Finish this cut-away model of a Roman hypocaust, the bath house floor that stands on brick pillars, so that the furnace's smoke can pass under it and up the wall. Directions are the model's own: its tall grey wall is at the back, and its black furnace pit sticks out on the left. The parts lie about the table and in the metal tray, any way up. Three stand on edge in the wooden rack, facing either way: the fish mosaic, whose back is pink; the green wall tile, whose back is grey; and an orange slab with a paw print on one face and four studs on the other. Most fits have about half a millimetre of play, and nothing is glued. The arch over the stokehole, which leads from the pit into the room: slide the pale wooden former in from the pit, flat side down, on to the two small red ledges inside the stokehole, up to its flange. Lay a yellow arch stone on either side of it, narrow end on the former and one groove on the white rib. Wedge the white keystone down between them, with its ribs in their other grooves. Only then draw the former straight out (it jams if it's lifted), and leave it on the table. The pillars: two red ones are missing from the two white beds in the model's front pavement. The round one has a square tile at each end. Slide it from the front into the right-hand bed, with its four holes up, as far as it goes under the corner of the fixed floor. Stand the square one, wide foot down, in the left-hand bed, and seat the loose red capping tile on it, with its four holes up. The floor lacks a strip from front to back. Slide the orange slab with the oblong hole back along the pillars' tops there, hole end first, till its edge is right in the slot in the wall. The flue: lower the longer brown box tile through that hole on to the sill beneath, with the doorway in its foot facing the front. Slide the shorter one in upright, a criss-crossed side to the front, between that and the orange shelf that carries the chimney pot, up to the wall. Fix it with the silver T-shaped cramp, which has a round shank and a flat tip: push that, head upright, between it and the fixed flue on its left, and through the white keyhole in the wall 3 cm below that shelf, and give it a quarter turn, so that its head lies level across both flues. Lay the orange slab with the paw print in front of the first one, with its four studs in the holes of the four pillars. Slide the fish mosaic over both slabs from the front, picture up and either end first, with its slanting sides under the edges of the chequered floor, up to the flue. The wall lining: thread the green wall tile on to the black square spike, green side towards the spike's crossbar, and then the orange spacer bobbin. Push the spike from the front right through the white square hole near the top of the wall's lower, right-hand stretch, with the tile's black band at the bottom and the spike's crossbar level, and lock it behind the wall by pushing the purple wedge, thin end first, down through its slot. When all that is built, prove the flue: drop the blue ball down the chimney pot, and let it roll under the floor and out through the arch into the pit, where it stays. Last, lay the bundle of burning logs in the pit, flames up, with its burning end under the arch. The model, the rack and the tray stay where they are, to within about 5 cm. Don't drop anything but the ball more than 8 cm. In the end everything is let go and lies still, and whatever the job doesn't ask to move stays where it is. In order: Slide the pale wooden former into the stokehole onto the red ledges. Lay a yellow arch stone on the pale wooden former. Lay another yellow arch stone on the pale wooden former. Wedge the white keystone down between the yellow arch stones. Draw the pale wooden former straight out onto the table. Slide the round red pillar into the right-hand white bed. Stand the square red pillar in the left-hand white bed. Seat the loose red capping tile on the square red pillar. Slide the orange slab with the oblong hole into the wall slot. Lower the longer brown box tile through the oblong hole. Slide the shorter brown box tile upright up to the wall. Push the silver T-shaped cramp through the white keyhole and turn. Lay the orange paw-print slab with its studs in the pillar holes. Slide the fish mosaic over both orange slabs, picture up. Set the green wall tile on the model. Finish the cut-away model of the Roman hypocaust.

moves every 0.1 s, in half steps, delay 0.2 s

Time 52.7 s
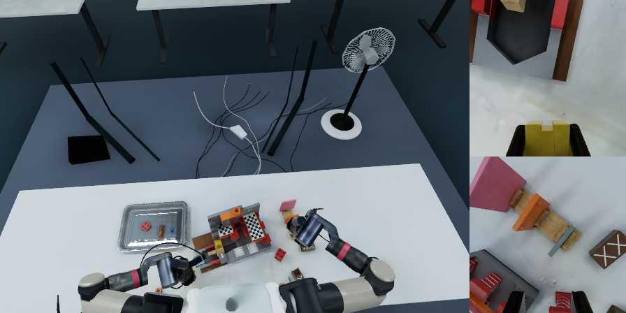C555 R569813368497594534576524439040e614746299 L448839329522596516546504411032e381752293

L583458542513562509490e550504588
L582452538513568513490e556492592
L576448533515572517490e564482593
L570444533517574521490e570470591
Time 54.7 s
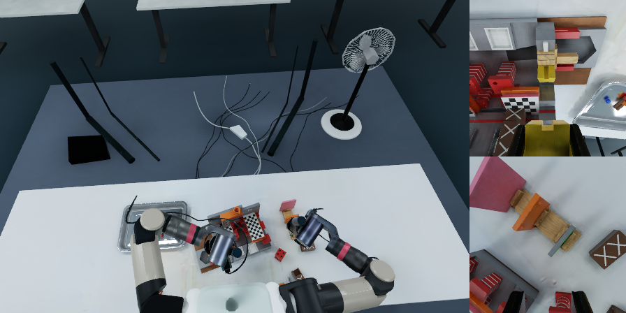C555 R569813368497594534576524439040e614746299 L480802349488594533405500467032e427728340

L502536504498498500490e506522500
L503610508e518566499
L498670498e525602492
L491648483498500502490e521590489
L493572485e511544493
L498518496
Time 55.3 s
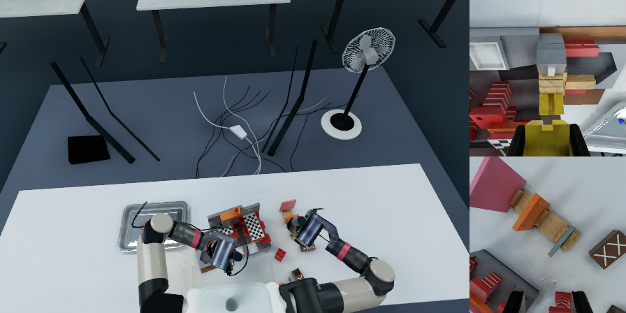C555 R569813368497594534576524439040e614746299 L480828349488594533406500467032e429738339

hold
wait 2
L500504500
L500506500
L500506498
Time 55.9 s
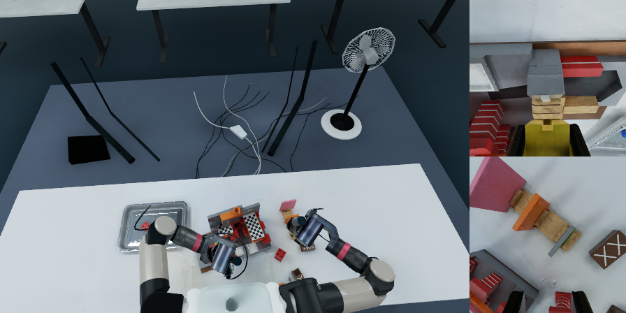C555 R569813368497594534576524439040e614746299 L480830349488594533406500467032e430742338

L502504498498502500490
L502506500
L500506500
L500506498
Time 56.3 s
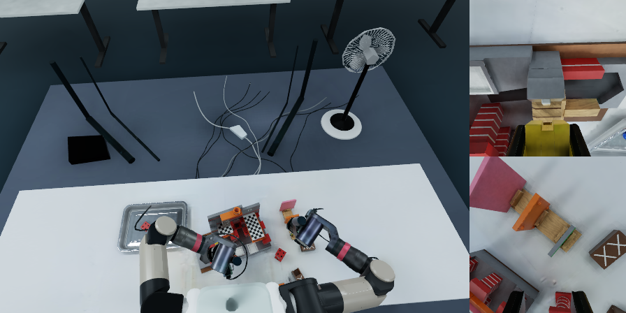C555 R569813368497594534576524439040e614746299 L480831349489594533405500468032e430742338

L500506500498500498490
hold
L498504502
hold
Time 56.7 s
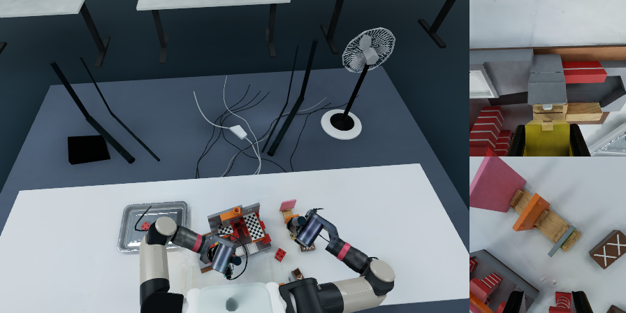C555 R569813368497594534576524439040e614746299 L480832349489594532405500468032e430743338

L500504500
L500506498
L500506498
L502506500498500498490
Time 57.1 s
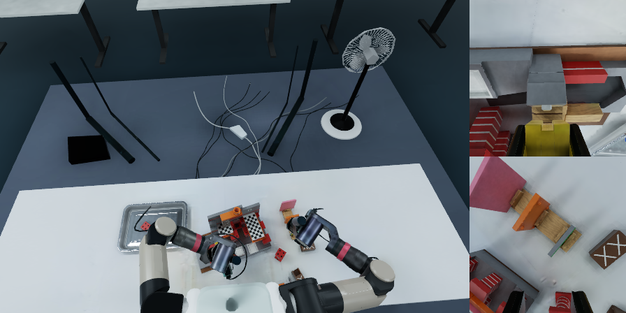C555 R569813368497594534576524439040e614746299 L480833349489594532405500468032e430743338

L502506500
L498506500
L500504502
L500504502
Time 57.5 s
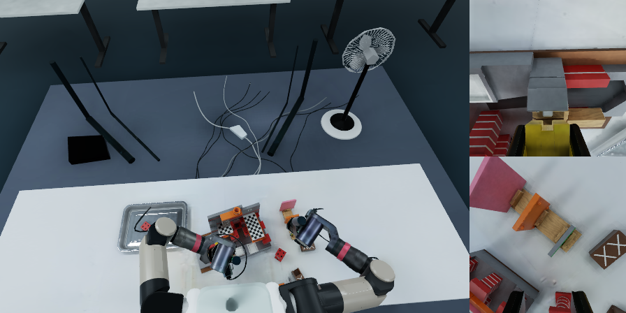C555 R569813368497594534576524439040e614746299 L480834349490595531405501468032e430744338

L500504500
L500506498
L500506500
L500506500
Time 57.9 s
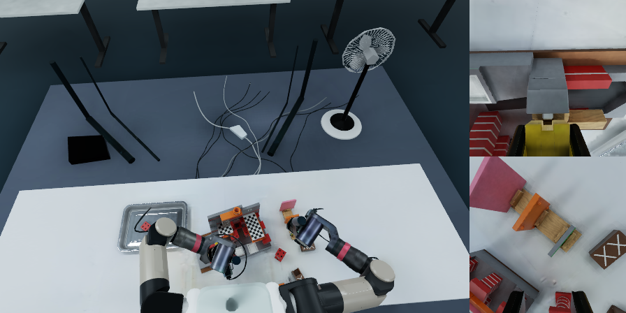C555 R569813368497594534576524439040e614746299 L480835349490594531405501467032e430744338

L500506500
L500506498
L500506500
L500500500
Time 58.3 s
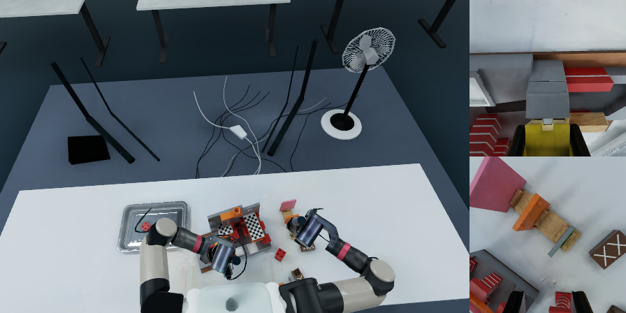C555 R569813368497594534576524439040e614746299 L480835349490594531405501467032e430745338

hold
L500498500
L500496498
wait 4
L500498502500500500514
L500500500500500500508
L500500500500500500506
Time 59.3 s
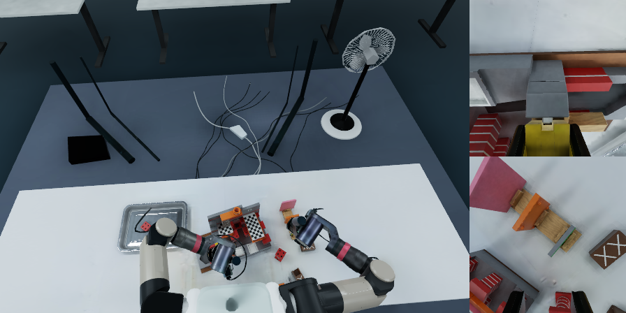C555 R569813368497594534576524439040e614746299 L480835349490595531405501468033e430745338

hold
hold
hold
hold
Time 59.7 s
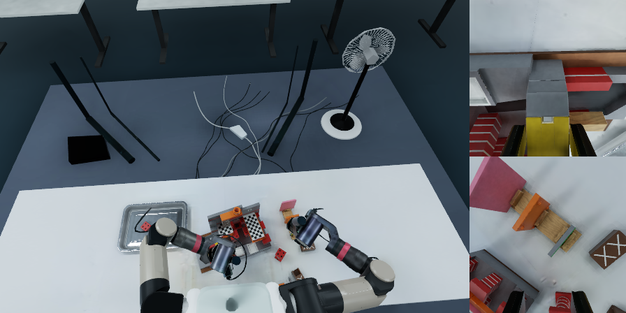C555 R569813368497594534576524439040e614746299 L480835349490595531405501468039e430743338

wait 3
L503468490
L506434478
L512420477
L512422477
L507454488
L504484498
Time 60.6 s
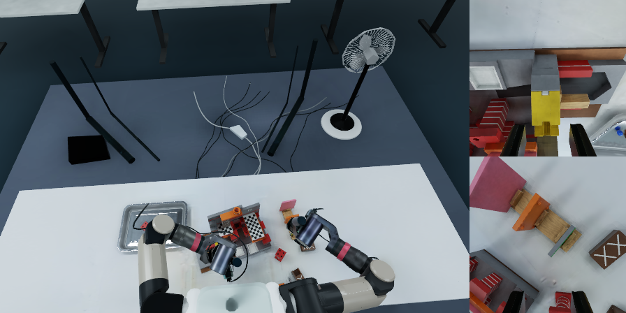C555 R569813368497594534576524439040e614746299 L481821343490595531406500467039e429738339

hold
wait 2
L500504496498500498500e496502500
L499518486492498493500e486508495
L500534470483494487500e472518492
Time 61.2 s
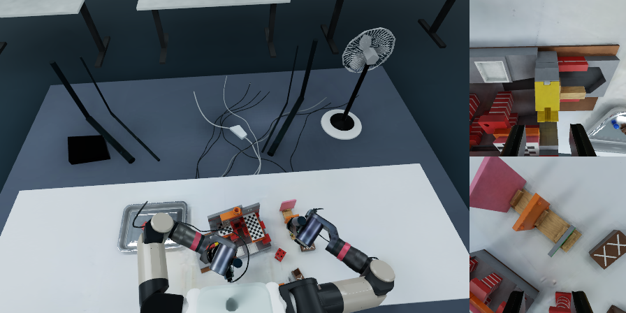C555 R569813368497594534576524439040e614746299 L482819343491595531405501468039e428737339

L499548454475490480500e459526485
L498554442470488474500e447530480
L499556432468486472500e440532474
L499552424466484470500e438534468
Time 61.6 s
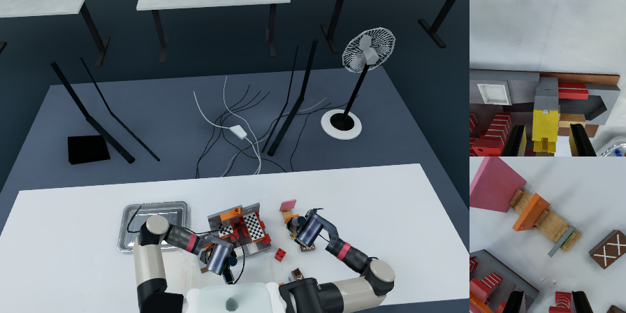C555 R569813368497594534576524439040e614746299 L483827335504599515408509461039e422741336

L502544420466482466500e435534461
L501534424466480466500e433530457
L501526428468478468500e439526456
L500518436474478470500e445522456
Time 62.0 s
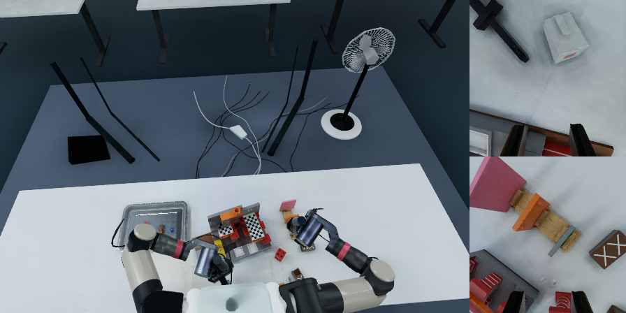C555 R569813368497594534576524439040e614746299 L484836319528596493417520447039e409747330

L498510446478480474500e451516458
L499504456481482479500e460512463
L498502468487486483500e470508472
L497500480493492489500e481504483
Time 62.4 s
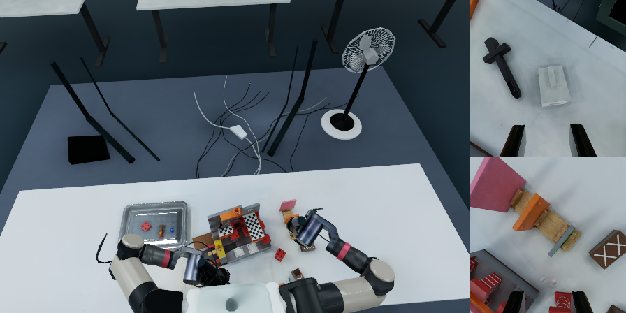C555 R569813368497594534576524439040e614746299 L485838309547587484431525432039e400750322

L497500492496496496500e493500491
L498502496
hold
hold
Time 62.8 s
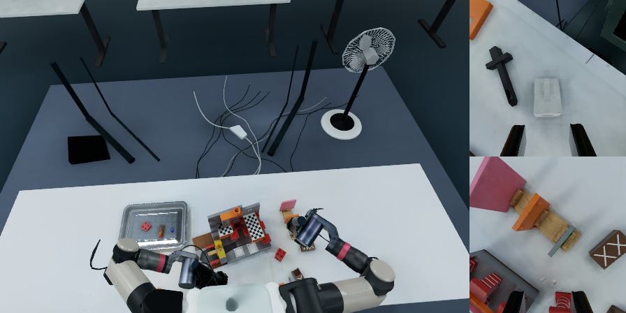C555 R569813368497594534576524439040e614746299 L485838306552584483435526429039e397751319

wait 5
L504506498500500500509
L508512497500498500509
L512514495500498500505
L514514497
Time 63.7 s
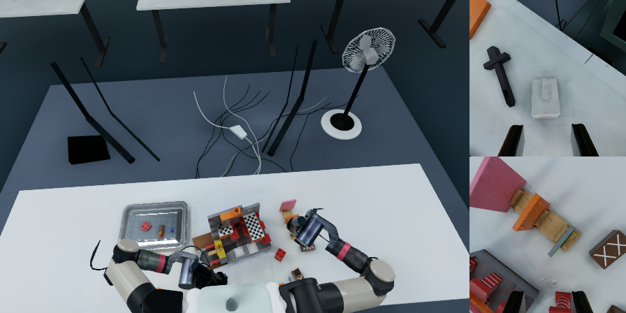C555 R569813368497594534576524439040e614746299 L485839306552584483435526429047e397752319

L510508499
L508510499
L510514499500498500500
L512514497
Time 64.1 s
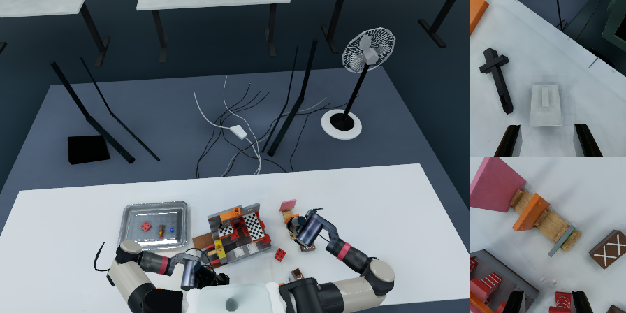C555 R569813368497594534576524439040e614746299 L487842305552584484435526428047e399755318

L512514497500496500500
L512514497
L512516495
L512516497
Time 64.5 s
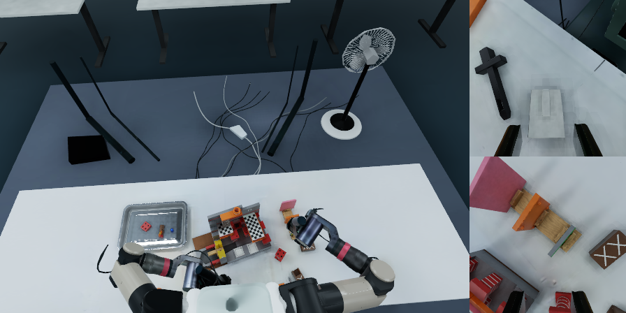C555 R569813368497594534576524439040e614746299 L489845304552584485437526427047e401759317

L512514499498498500500
L510508501
L506502500500498500460
L502498500500498500460
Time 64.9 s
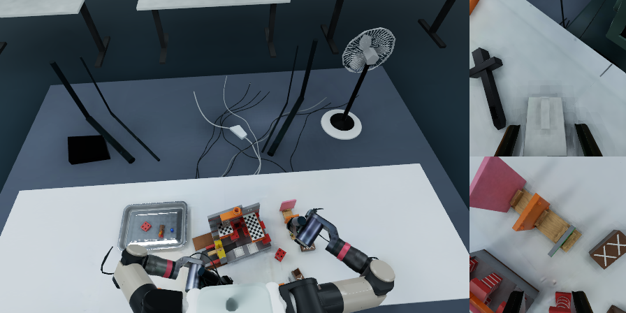C555 R569813368497594534576524439040e614746299 L491848304552584485437526427047e402761317

L502498498500500500466
L502498500500500500469
L502498500500500500469
L502498500500500500469
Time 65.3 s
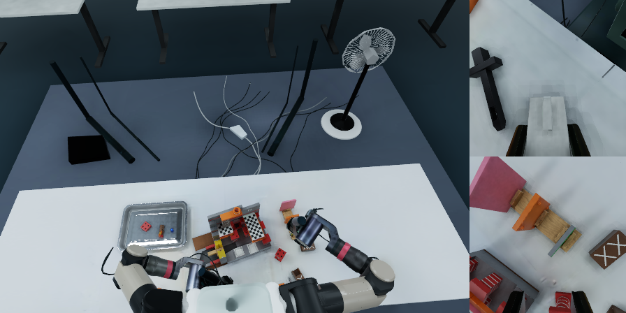C555 R569813368497594534576524439040e614746299 L491848304552584485437526426032e402762317

L502490500
L502482500
L500480502
L498480502
L500480502
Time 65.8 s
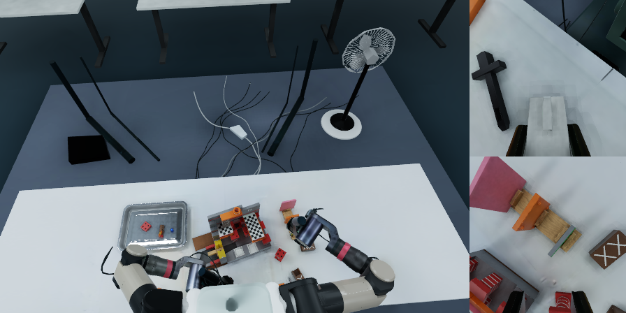C555 R569813368497594534576524439040e614746299 L491845304552584485437526426032e402761317

L500480502
L500480502
L498484502
L498492502
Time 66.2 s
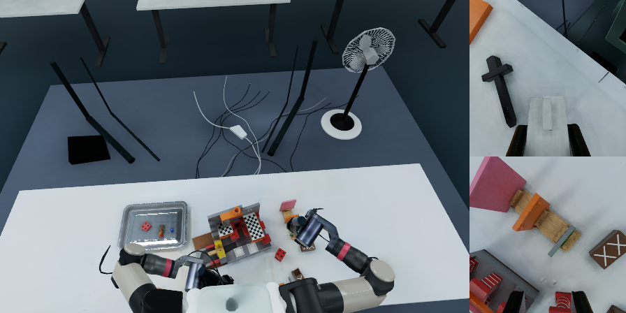C555 R569813368497594534576524439040e614746299 L491841304552584485437526426032e401759317

hold
hold
hold
hold
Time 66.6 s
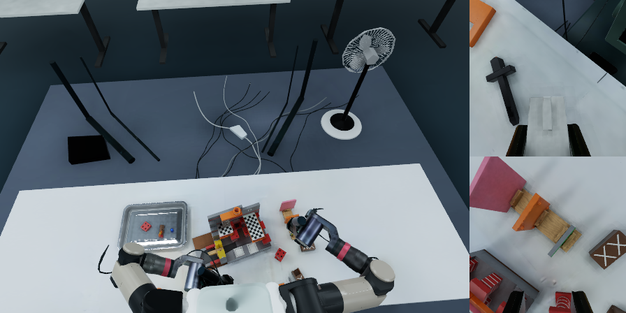C555 R569813368497594534576524439040e614746299 L491840304552584485437526426032e400757318

hold
L500466500
L500430500
L502412502
L500414504
L500450502
L502486502
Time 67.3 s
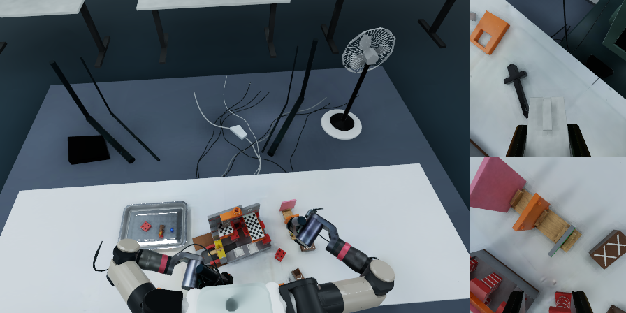C555 R569813368497594534576524439040e614746299 L491824304552584485438525426032e398751320

hold
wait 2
L498504502502502502490e504500504
L493510508505506508490e513498513
L489516517511510519490e528496526
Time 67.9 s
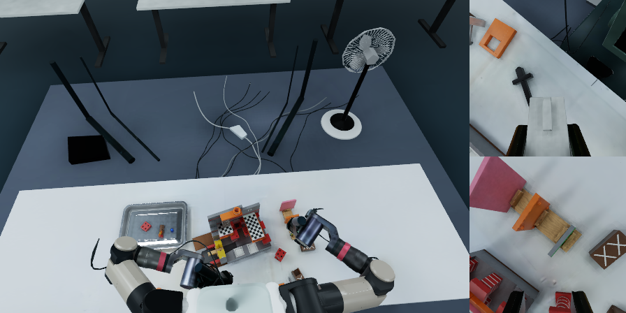C555 R569813368497594534576524439040e614746299 L491823304552584485437526427032e399749321

L486520529518514527490e544494537
L481520541526518532490e557488546
L476516556532522536490e567480549
L471506572537522543490e579472550
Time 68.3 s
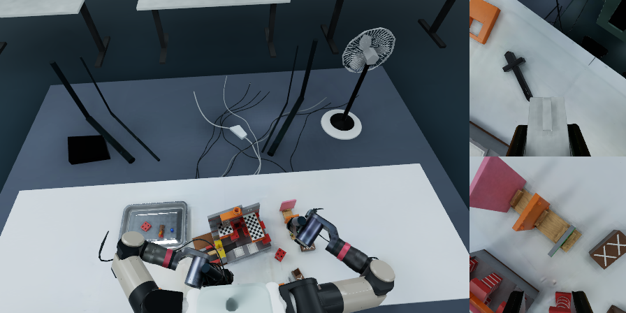C555 R569813368497594534576524439040e614746299 L487827310534594492426522436032e406747327

L472492586545520545490e587466548
L473476596549520544490e591460542
L479460603553520544490e592456534
L483444603555516542490e590454526
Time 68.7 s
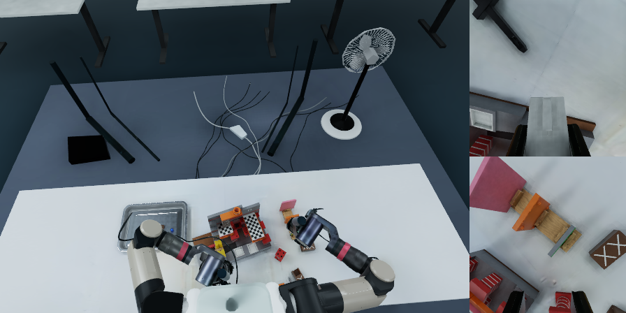C555 R569813368497594534576524439040e614746299 L481826327503598519413512453032e422741336

L491432594554514536490e583456518
L496428584550512530490e571458511
L501432566542508523490e562464504
L505444548533506518490e546472501
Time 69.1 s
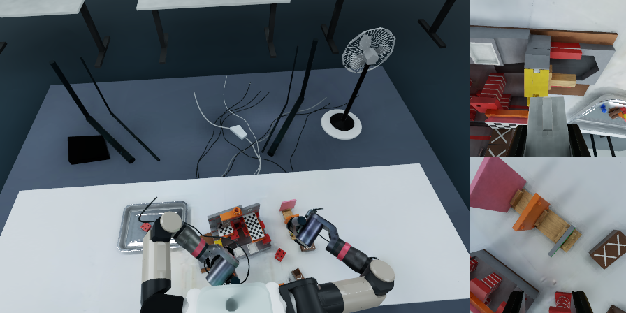C555 R569813368497594534576524439040e614746299 L478813346482582555407503465032e438733341

L504464528519504511490e528484500
L501486512508502505490e510492501
hold
hold
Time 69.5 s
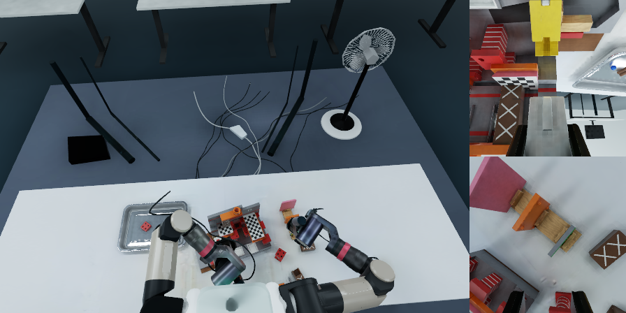C555 R569813368497594534576524439040e614746299 L478805353477570567405501467032e446729341

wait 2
L502526502e500522498
L502574500e501564492
L496590494e499576490
L495552492e497542492
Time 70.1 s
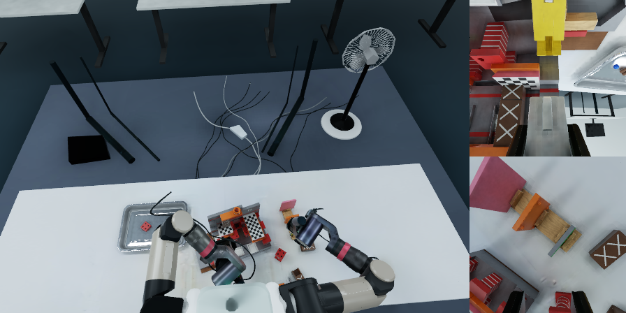C555 R569813368497594534576524439040e614746299 L479811354478569568405502468032e446732341

L498514496
hold
hold
hold
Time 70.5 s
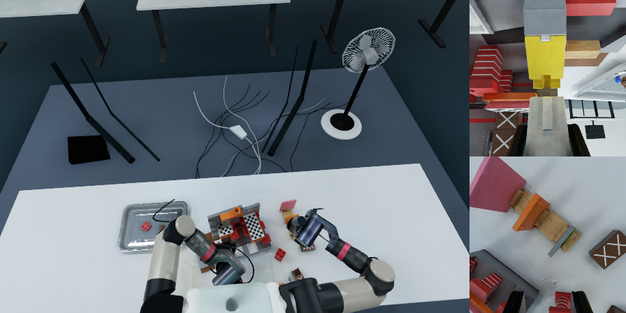C555 R569813368497594534576524439040e614746299 L478817353477570568405501467032e446740340

L500502500
L500504500
L500506500502500500490
L500506500
L498506500502500502490
L498506502
L498506500504498502490
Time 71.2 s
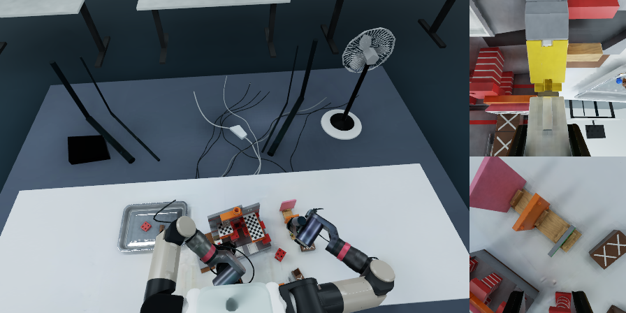C555 R569813368497594534576524439040e614746299 L479818353477569568405501468032e447741339

L498506500
L498506500
L498504502
L498506500502500502490
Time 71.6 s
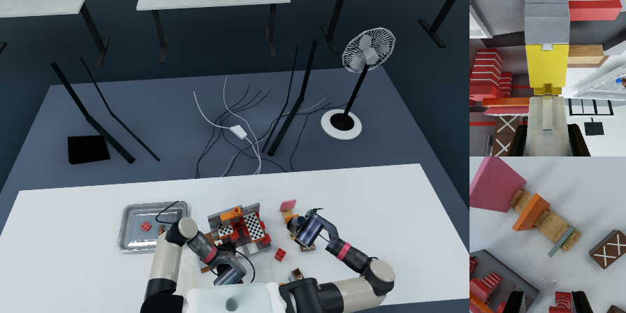C555 R569813368497594534576524439040e614746299 L478819353476568569406500467032e448742339

L500504500e496516496
L498504500e492516497
L498504500
L498504502
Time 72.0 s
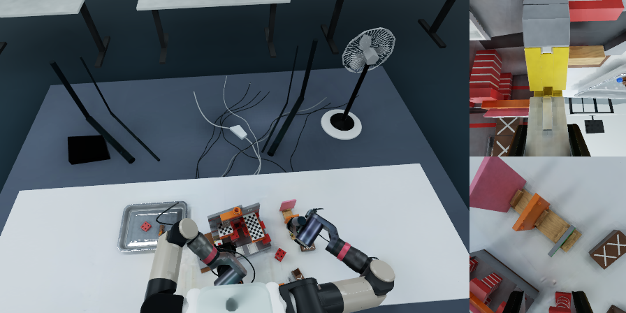C555 R569813368497594534576524439040e614746299 L479820353476567570405500467032e448744338

L498506502
L498506500
L498506498
L500506498
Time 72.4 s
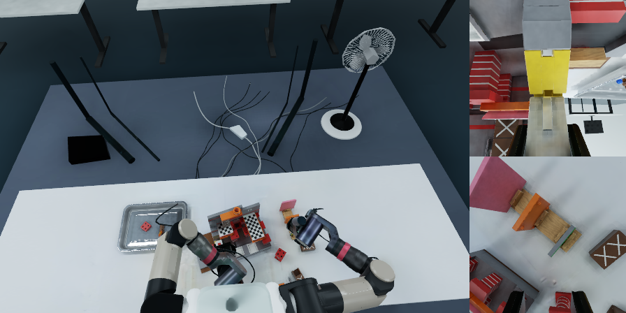C555 R569813368497594534576524439040e614746299 L478821353475567570406500467032e447745338

L500506500
L498506500e490514495
L498506500e490516495
L496506500
